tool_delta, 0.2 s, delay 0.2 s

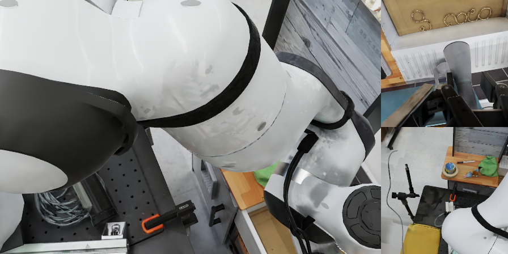R 306 749 145, 30 95 11, -23 -5 97, 41. Camera 923, 0 89 46, 100 0 0

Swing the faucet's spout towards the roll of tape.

R483562506492497544501
